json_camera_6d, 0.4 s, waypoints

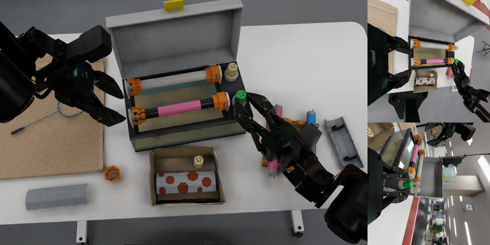R 143 -58 773, -51 -74 44, 86 -48 19, 23. L -142 -33 722, 50 33 80, 18 87 -47, 54. Camera 824, -1 -41 -91
{"right": {"position": [0.143, -0.058, 0.773], "rotation": [-0.070, -0.476, -0.877, 0.858, -0.477, 0.191], "gripper": 0.023}, "left": {"position": [-0.142, -0.033, 0.722], "rotation": [0.847, -0.375, -0.377, 0.176, 0.867, -0.467], "gripper": 0.054}}

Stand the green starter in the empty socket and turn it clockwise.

{"right": {"position": [0.141, -0.056, 0.772], "rotation": [-0.042, -0.492, -0.870, 0.955, -0.275, 0.109], "gripper": 0.017}, "left": {"position": [-0.142, -0.033, 0.722], "rotation": [0.847, -0.375, -0.377, 0.176, 0.867, -0.467], "gripper": 0.054}}
